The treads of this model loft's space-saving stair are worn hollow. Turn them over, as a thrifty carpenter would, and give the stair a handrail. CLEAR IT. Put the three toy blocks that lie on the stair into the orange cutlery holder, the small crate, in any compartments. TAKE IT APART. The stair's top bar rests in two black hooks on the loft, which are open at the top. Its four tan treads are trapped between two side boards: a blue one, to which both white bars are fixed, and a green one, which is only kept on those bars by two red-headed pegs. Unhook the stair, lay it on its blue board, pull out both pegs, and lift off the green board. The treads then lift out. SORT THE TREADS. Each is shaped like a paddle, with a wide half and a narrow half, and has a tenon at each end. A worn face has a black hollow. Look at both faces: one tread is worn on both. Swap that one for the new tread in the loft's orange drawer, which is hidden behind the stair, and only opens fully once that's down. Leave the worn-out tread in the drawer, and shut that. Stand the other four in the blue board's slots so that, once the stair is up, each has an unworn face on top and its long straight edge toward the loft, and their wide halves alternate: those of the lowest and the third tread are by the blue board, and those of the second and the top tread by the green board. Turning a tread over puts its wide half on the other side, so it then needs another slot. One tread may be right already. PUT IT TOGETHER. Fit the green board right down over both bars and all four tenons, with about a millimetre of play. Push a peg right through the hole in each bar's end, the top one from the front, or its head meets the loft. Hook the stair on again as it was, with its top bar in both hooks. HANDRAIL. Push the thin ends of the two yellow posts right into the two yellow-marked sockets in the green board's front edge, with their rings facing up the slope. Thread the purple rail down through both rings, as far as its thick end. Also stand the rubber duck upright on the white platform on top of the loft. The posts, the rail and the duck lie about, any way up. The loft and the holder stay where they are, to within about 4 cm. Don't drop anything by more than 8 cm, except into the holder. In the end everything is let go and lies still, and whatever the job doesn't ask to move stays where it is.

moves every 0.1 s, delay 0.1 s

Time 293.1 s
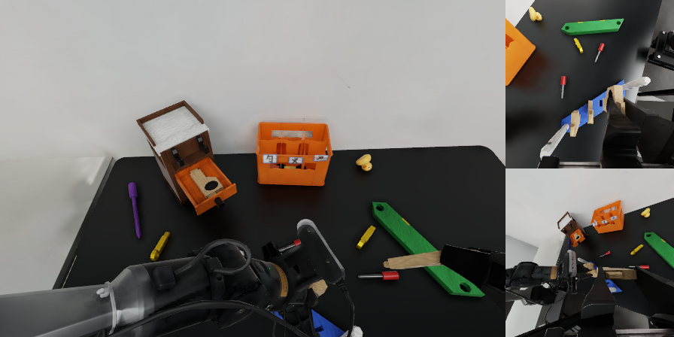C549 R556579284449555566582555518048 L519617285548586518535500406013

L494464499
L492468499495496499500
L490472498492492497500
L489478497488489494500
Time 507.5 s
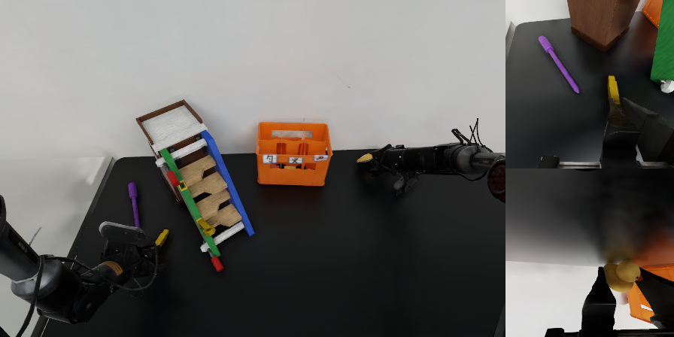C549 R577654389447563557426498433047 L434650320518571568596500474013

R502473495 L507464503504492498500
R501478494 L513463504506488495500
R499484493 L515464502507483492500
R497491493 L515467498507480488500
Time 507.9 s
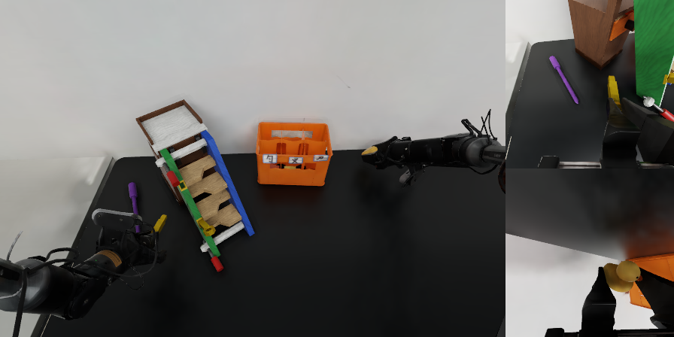C549 R579646390449563559425500434047 L438637322515566574598500480013

R496495494498498501500 L515469494507479486500
R496498495 L514473489506480484500
R496498495 L514477486504482482500
R496496496 L513482482502484481500
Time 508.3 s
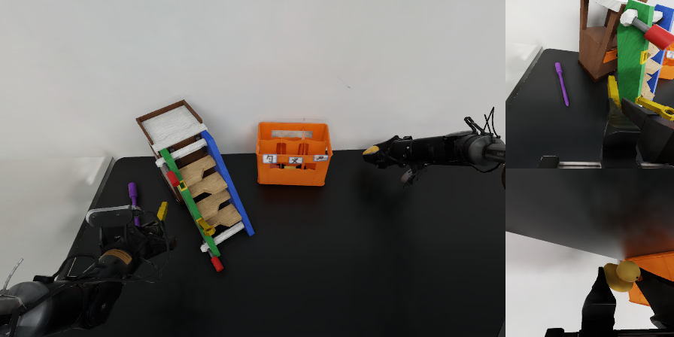C549 R579646389449564558425499434047 L444626321509557582599486499013

R496496497 L513485480501486479500
R496496497 L513490478499487478500
R496496497 L513493477498488478500
R496496497 L512497476496489478500
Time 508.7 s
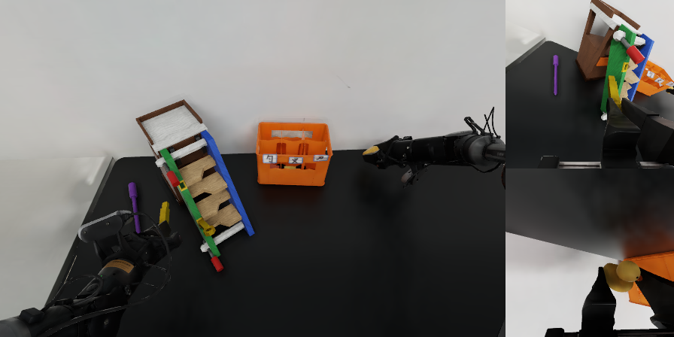C549 R579646389449564557425499434047 L450619316510552585593464512013

R496496497 L511499476495489478500
R496496497 L510499481495489478500
R497498498 L509498487495489478500
R498500498 L507496496496488479500
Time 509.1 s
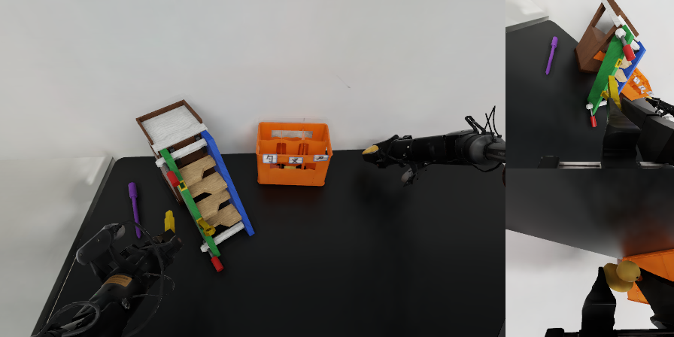C549 R578645389448563557426499433047 L455617310513552584579443523013

R499501498 L507492504497488479500
R499501498 L508489509498487479500
R499501499 L509487511499487479500
R499501498 L510488510499487479500
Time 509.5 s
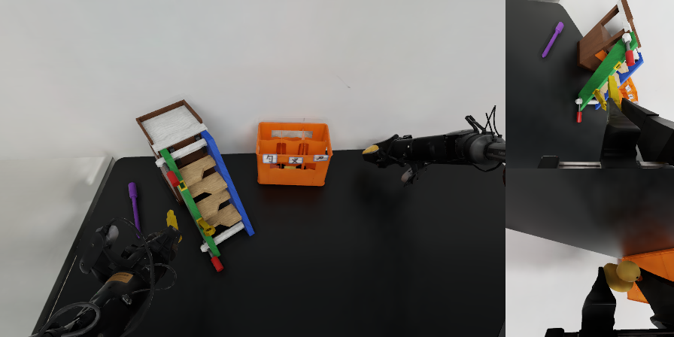C549 R578644389447563557426499433047 L458614311514551585559427534013

R499501499 L509489510499487479500
R499501499 L508489511498487479500
R499501499 L507488511498487480500
R499501499 L508489511498487480500
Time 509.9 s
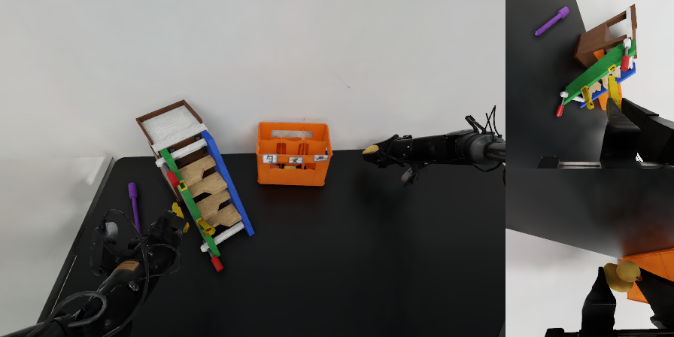C549 R578644389447563557426499433047 L461610314515548586535416541013

R499501499 L509491509498487480500
L509491509498487479500
L508490509498487480500
L508490509498487480500
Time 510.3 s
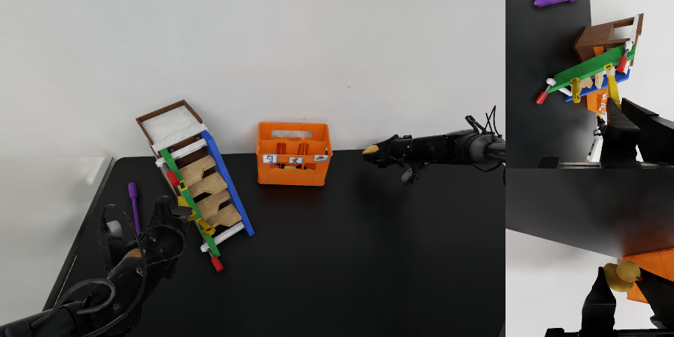C549 R578644388447563557426499433047 L465606317515547587508412546013

L508490509497488480500
L507492509497488480500
L507493509497489481500
L503500510497491486500
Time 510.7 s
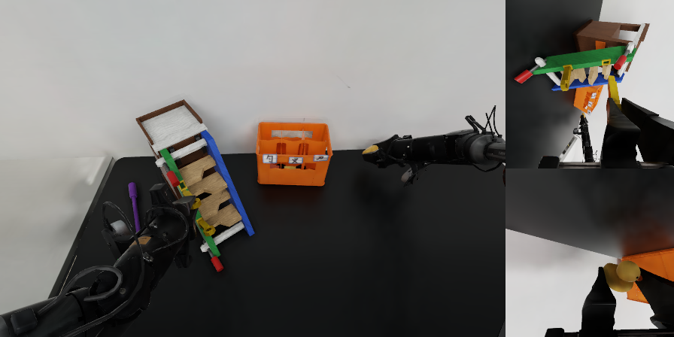C549 R578644388447563557426499433047 L468602319514545588481414547013

L500504510498494490500
L498506508498497495500
L498506508
L498507507
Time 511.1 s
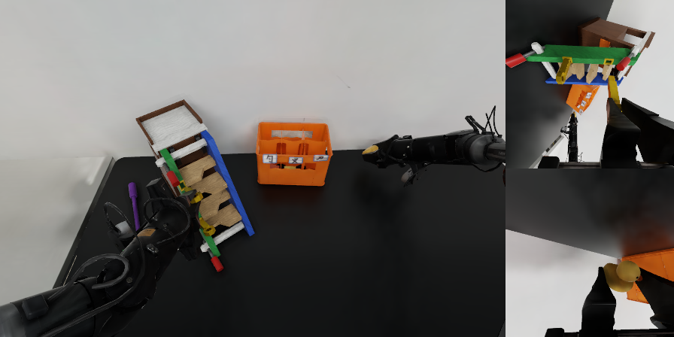C549 R578645388447563557426498433047 L468602322513545588468418547013

L497507507
L498507506
L498507506
L498507505
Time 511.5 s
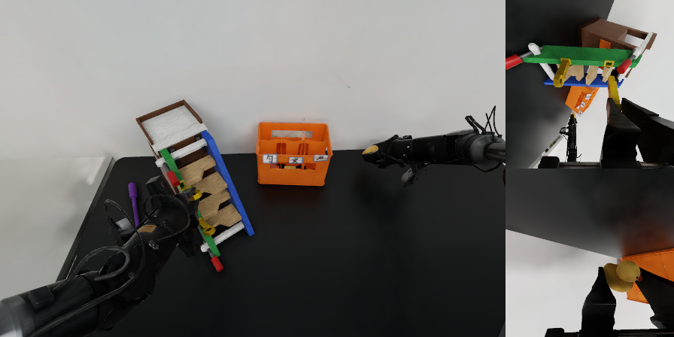C549 R578645388447563557426498433047 L467603324514545588467418547013

L498506503
L499505502
L499505501
L499505500
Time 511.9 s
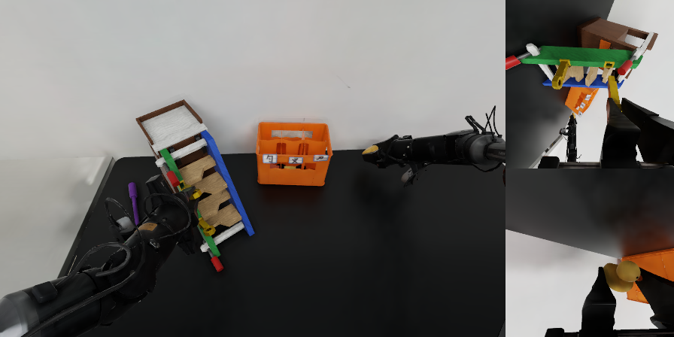C549 R578645388447563557426498433047 L467603325514545588467418547014

L499505500
L499505500
L499505500
L499505500
L499505500
L499504500
L499503500
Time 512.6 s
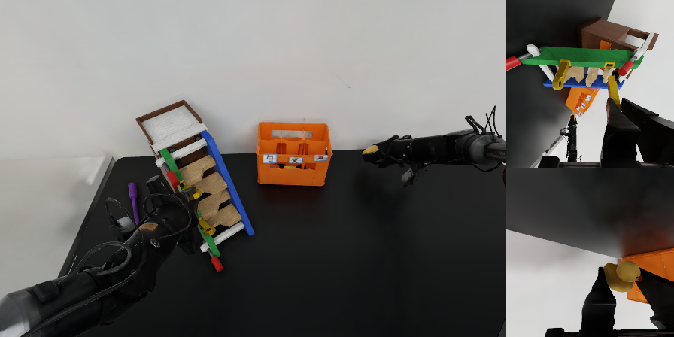C549 R578645388447563557426498433047 L467604325514545588468418547014

L500502500
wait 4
L499501500501501500500
L498502501
L495504503501502499500
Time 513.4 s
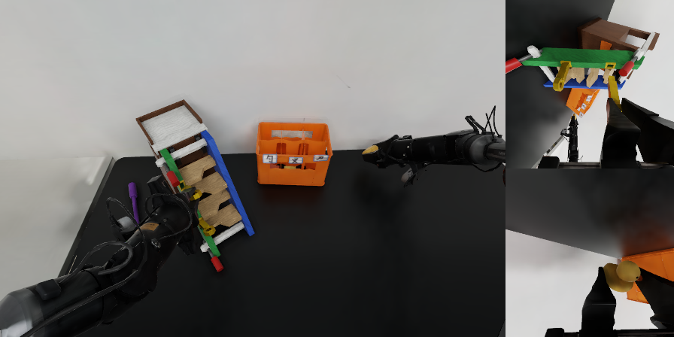C549 R578645388447563557426498433047 L467604325514545588469418547014

L493505504
L495505503
L496505503500502499500
L495505504
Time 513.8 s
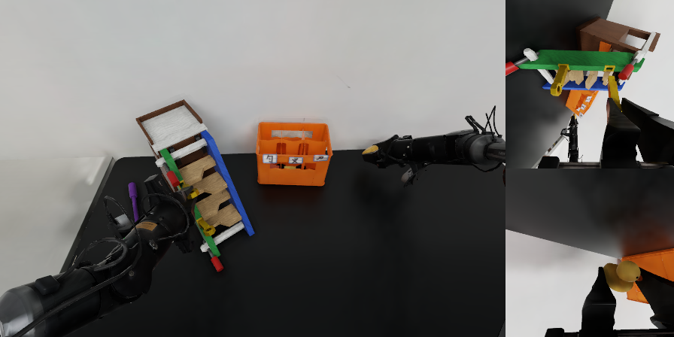C549 R578645388447563557426498433047 L465605327516544588469417547014

L496504502
L497504502
L497505503
L497505503
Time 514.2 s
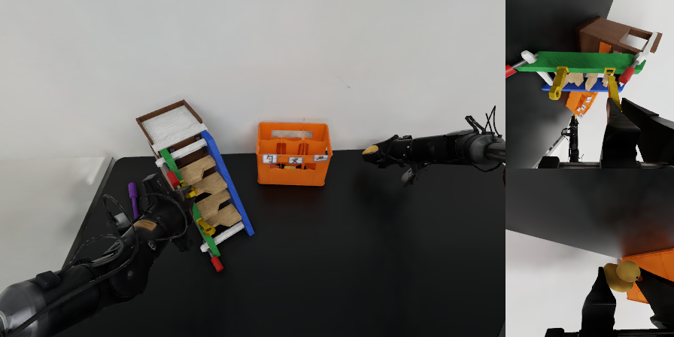C549 R578645388447563557426498433047 L464606328517544588469417547014

L497503502
L498501501
L498501500
hold
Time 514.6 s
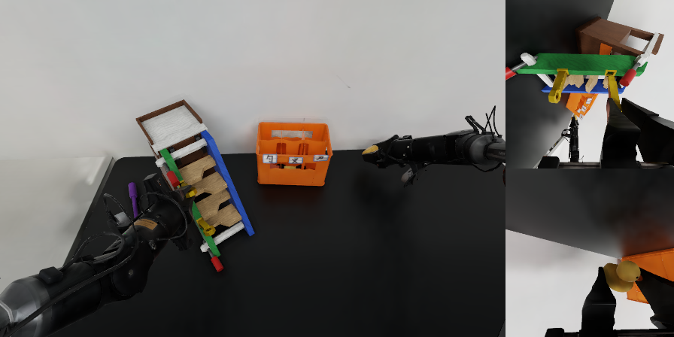C549 R578645388447563557426498433047 L463607329517544588470417547014

hold
hold
hold
L498501500
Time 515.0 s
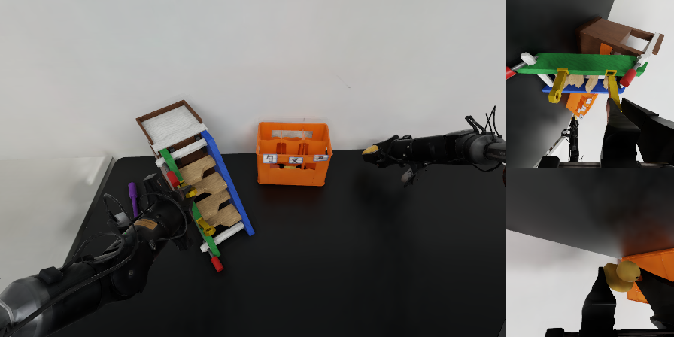C549 R578645388447563557426498433047 L463607329517544588469418547014

hold
L499501502
L499501503500499499500
L498501503
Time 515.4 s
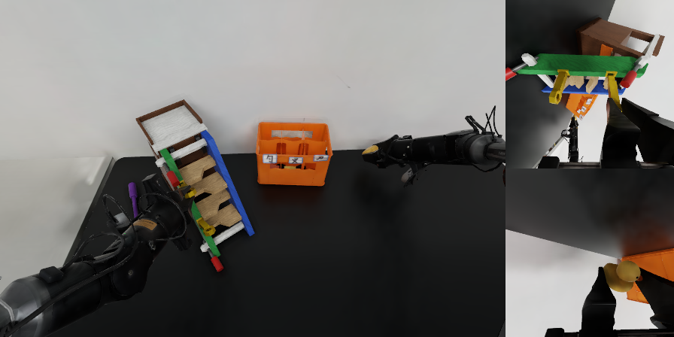C549 R578645388447563557426498433047 L463608329517545588469418548014

L498500504501498500500
L499499503
L499499503
L499499503
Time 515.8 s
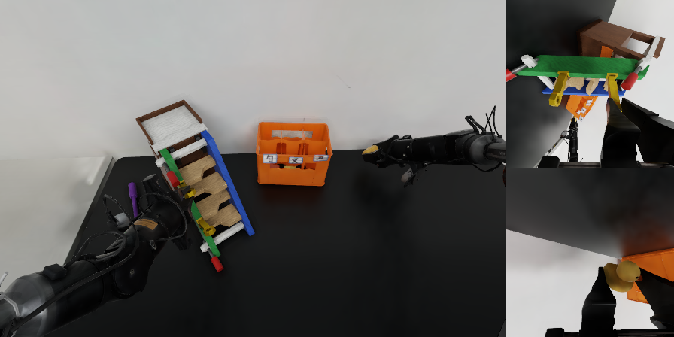C549 R578645388447563557426498433047 L462608329516545588469418548014

L499499502
L499498502
L500498501
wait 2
L499498502
L500499502
L500498501
L500498501
L500498501
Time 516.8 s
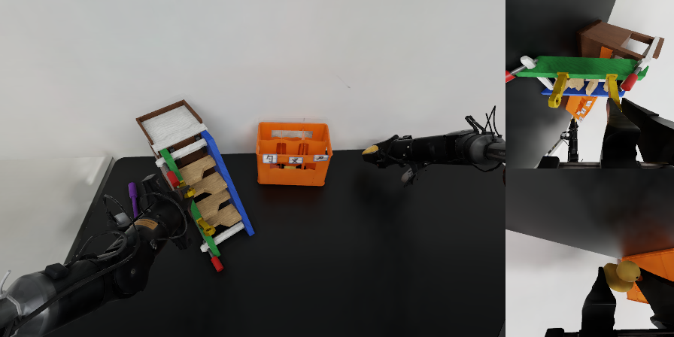C549 R578645388447563557426498433047 L462608329516545588469418547014

L500499501
L500499502
L500498502
L500498501
L500498502
L500499502
L500499503
L499499503
L499500504
L499501504
L499501504
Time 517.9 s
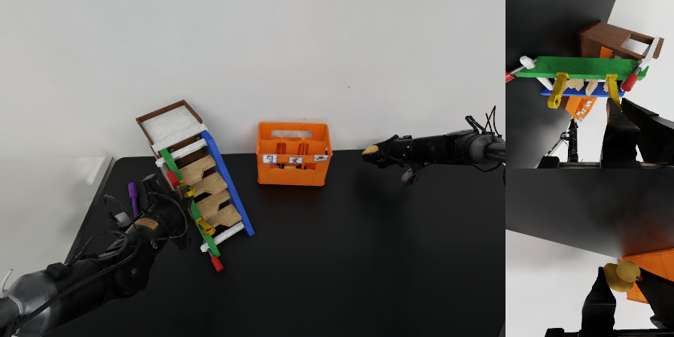C549 R578645388447563557426498433047 L462609330515544588469417547014

L499501504
L499501503
L499500503
L500500502
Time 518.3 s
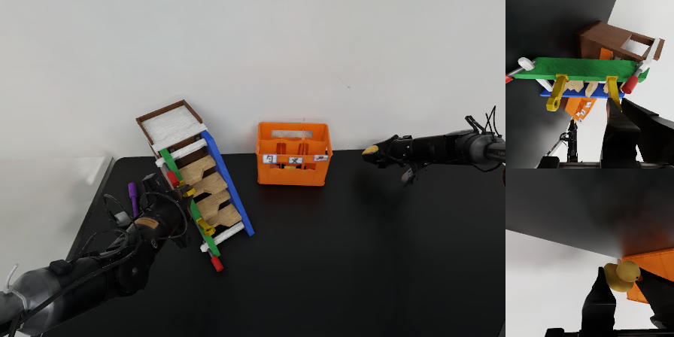C549 R578645388447563557426498433047 L462609331515544588468417547014

hold
hold
hold
hold
L500500502
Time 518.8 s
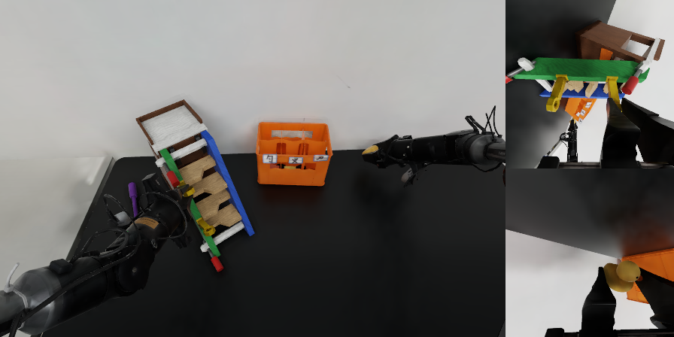C549 R578645388447563557426498433047 L461609331515544588468418547014

L499501503
L499501503
L499502503
L499502504
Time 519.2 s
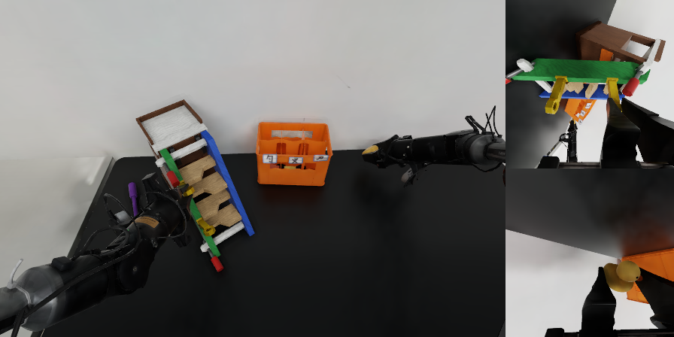C549 R578645388447563557426498433047 L461610331515544588468418547014

L499502504
L499502503
L498501503
L498501503
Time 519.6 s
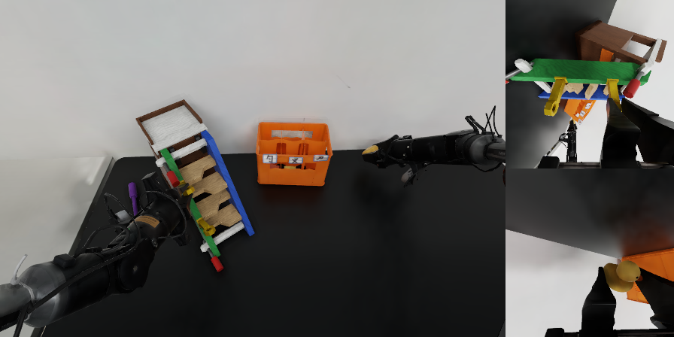C549 R578645388447563557426498433047 L461610332516544588468418547014

L498502502
L498501502
L498501502
L498501502
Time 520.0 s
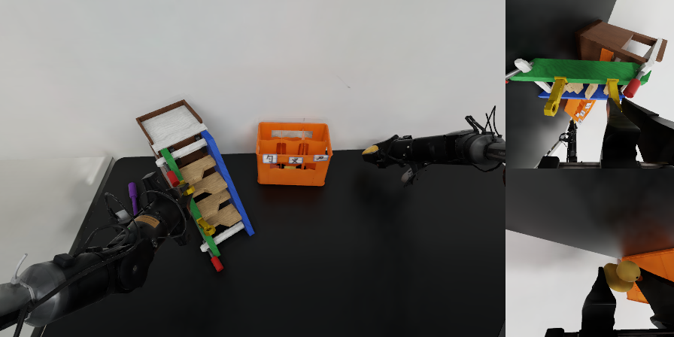C549 R578645388447563557426498433047 L461610332516544588468418547014

L498501502
L498502502
L498501502
L498501502
L498501501
L498501501
L498501502
L498501502
L498501501
L498501501
L498501501
L498501501500499500514
L498501501500499500511
L499500501500499500506
L500497501
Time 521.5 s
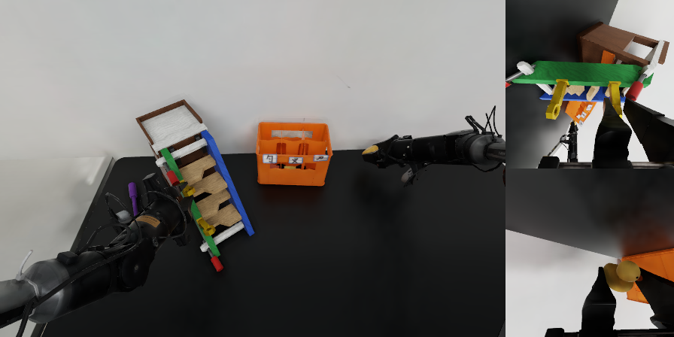C549 R578645388447563557426498433047 L460612332515545588468418548025

L500496501
L500496501
R497497499502498499500 L500494498
R495494499503497497500 L500492494
R488485498506493492500 L498487485
R483477498510490488500 L497484476
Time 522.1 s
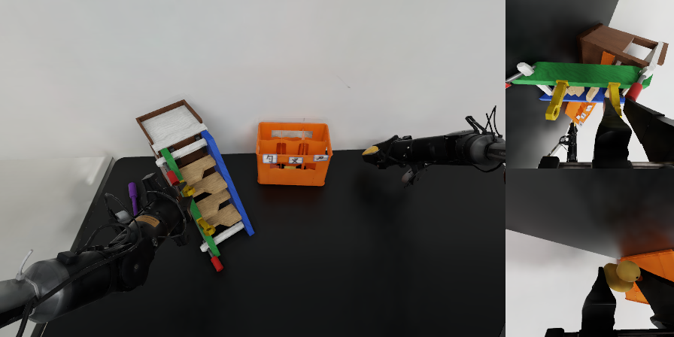C549 R578644388447564556427500432047 L460611332514545588468418547025

R479471497513488484500 L494487473498502503500
R478470497514487483500 L491490475496503506500
R479470496514487482500 L487495483494505510500
R480470495514487482500 L484499489493507512500
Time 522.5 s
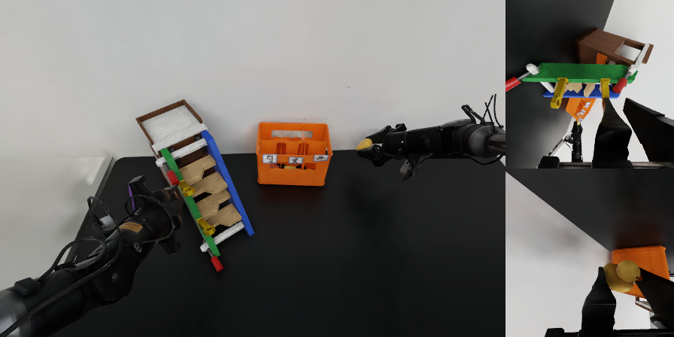C549 R570635386448564557438518423047 L457606326513546588471417548025

R481470493515487481500 L482499493493508513500
R482470492515487482500 L483495495494509513500
R482471492515488482500 L484493494494509513500
R482470491515488482500 L484492493494509513500
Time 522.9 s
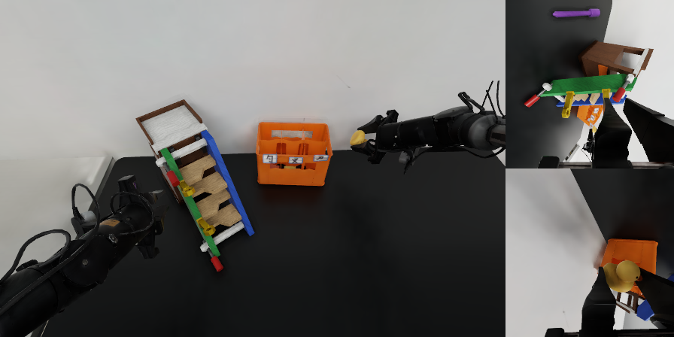C549 R562625383450564558456539419047 L450607324512555582487419557025

R483470491516488482500 L484492491495510513500
R484470490516487482500 L485491489495511513500
R483474493516487482500 L484490487494511514500
R481477496516487482500 L483490485494511513500
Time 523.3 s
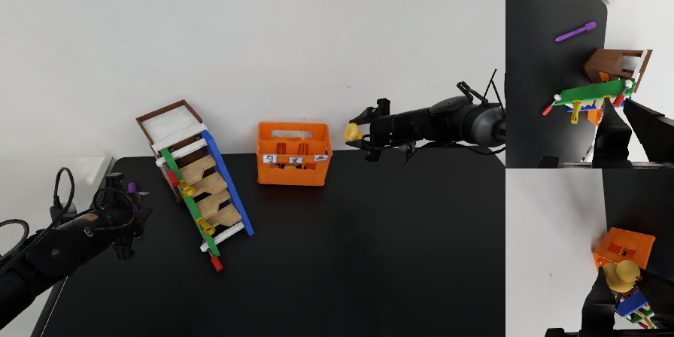C549 R555615379451563561477558422047 L444606322512562577503422562025

R479483502516486483500 L483491483494511512500
R477487507516485483500 L484491482495512512500
R475490510516485484500 L485491486494512512500
R474488513517485484500 L486491491494513512500
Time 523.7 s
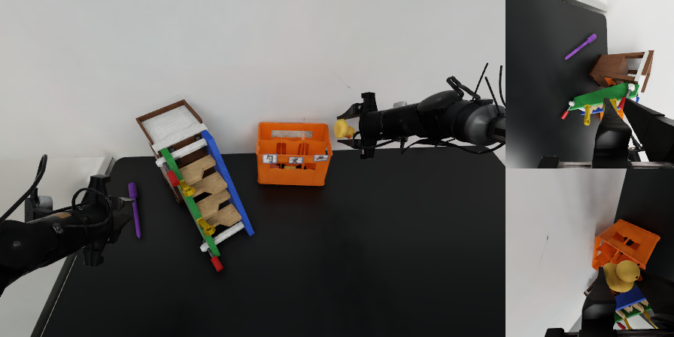C549 R547611377451562562500571429047 L436604317511570571520429567025

R473489514517485484500 L485493506493514514500
R473490514517485485500 L483497519492516516500
R473490513517486485500 L482503530491516517500
R475491512516486486500 L483506534492516516500
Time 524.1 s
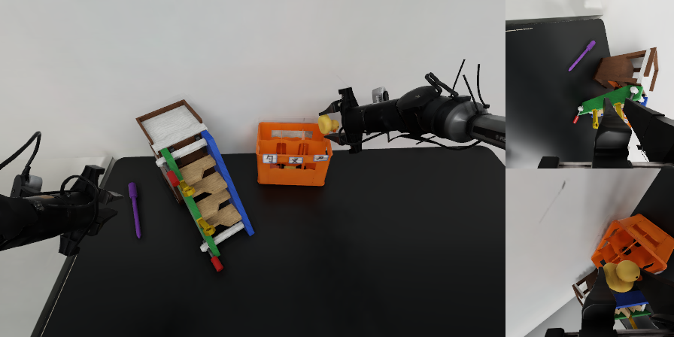C549 R537608379448559562523579444047 L430603321509577563538438569025

R481492511513490489500 L487506527494513513500
R482492510513491489500 L488508527494512512500
R480491509514491489500 L487511529493513512500
R483491510513491490500 L488510527493512511500
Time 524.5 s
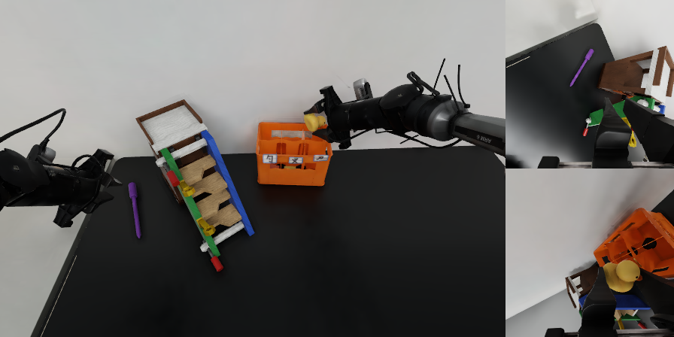C549 R529606380446557562538582457047 L425606332506583556555451567025

R480490509514491490500 L488513527493513511500
R479490508514490490500 L488515527493513512500
R481491508514491490500 L489515526494513511500
R479490507514491490500 L489518526494513511500
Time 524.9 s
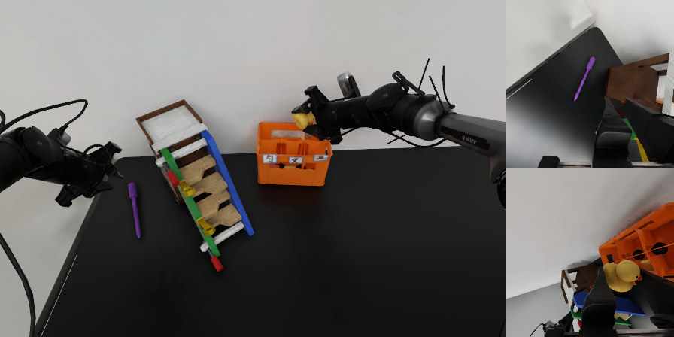C549 R522605381444555561550582472047 L419612341502588548568463563025

R479490507515491490500 L489520527493513511500
R479490507514492490500 L490520526493513511500
R479489507515492490500 L490523525493513511500
R478489506515492490500 L490525524493514511500
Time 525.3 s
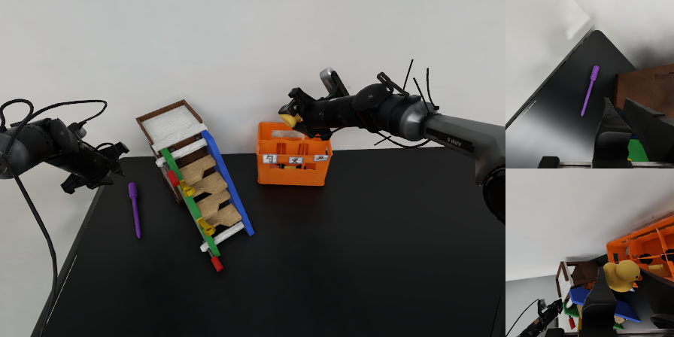C549 R515603381441553561560579488047 L413620351498591541579476557025

R478489506515491491500 L490524524493513511500
R477488505515491491500 L491526523493513510500
R476488505516491490500 L491528522493513510500
R478488505515492491500 L493526519494512509500
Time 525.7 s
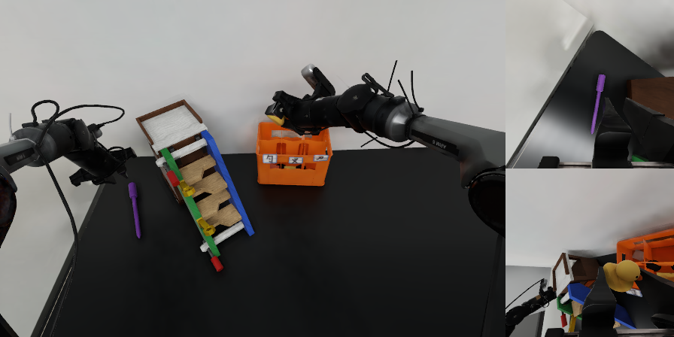C549 R507601380439551561567574505047 L408631359492594534587490548025

R474487503517491490500 L495526516495510507500
R471486502519489489500 L496526515497508506500
R467484500521488488500 L499519512499505503500
R464484498522488488500 L501511510500504502500
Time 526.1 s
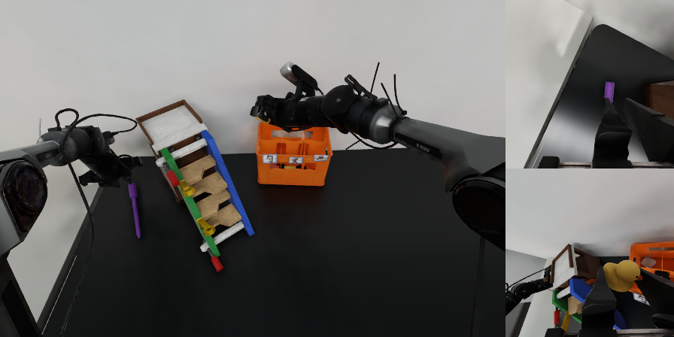C549 R498599379436548560572565524047 L405642363489595528592499540025

R464483497522488488500 L503501508502503501500
R464483496523488489500 L504494507503502501500
R464482495523488489500 L504492506503502501500
R464482494523489489500 L504492505
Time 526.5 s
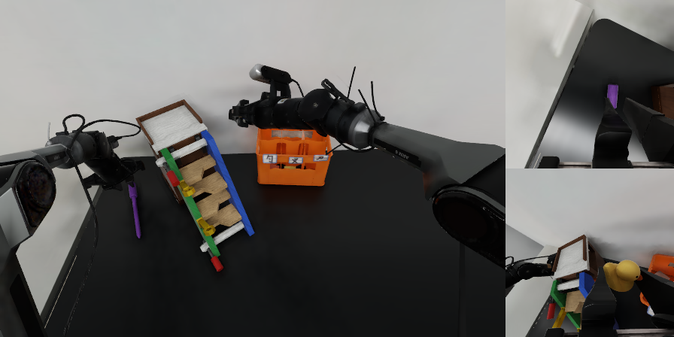C549 R486596375432544558573548548047 L405646364489595528592499539025

R464481493523489490500 L504492504
R464481492524489490500 L504492504
R464481490524490490500 L504492504
R464481489524490491500 L504492504
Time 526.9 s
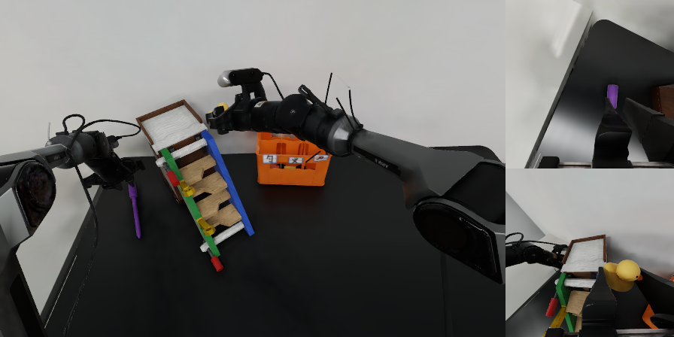C549 R473593371428540557568528568047 L405646364489595528592499539025

R466482491522491493500 L504492504
R468485493521492493500 L504492504
R474493502515496497500 L504493504
R478499509510499499500 L503493503
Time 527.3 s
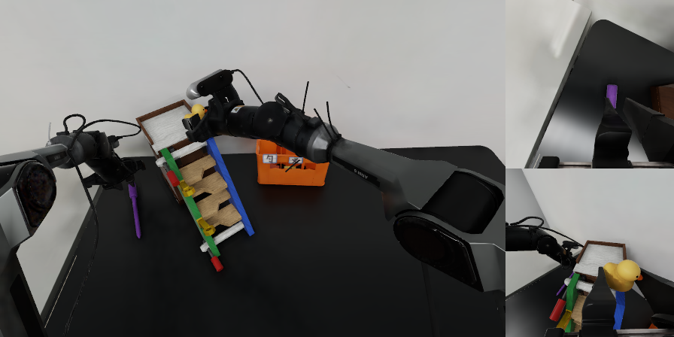C549 R462590366424535555560508579046 L405646365489595528592499538025

R487500511507501500500 L502494502
R491501512505502501500 L500494502
R493500511504501501500 L500495502
R491499510503501502500 L501495501
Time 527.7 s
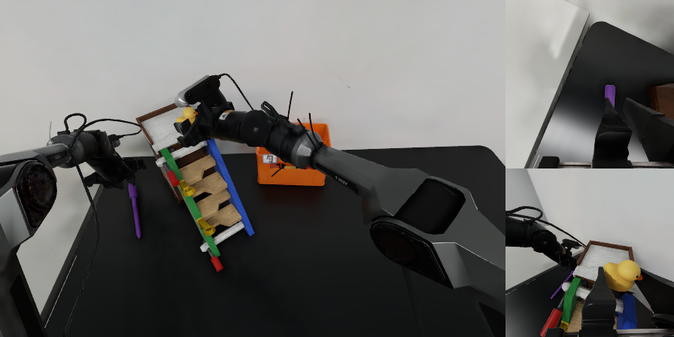C549 R457593368424534555559502581046 L405645365489595529593499538025

R493498508503501502500 L500495501
R493499506 L500495501
R493499506 L500496501
R493499506 L501496501
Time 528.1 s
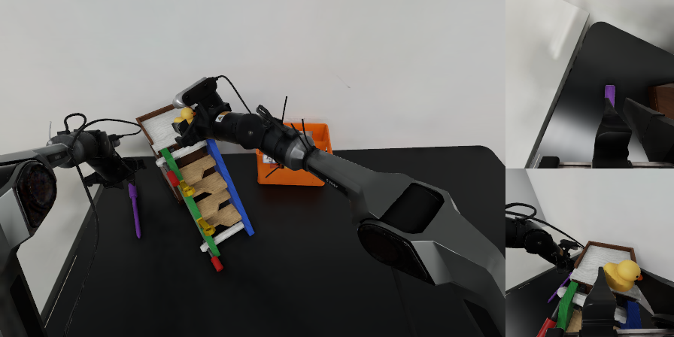C549 R455595370424533556560502580046 L405645365489595529593499538025

R494498505 L500495501
R495498504 L500496501
R496497504 L501496501
R497495503 L500495501
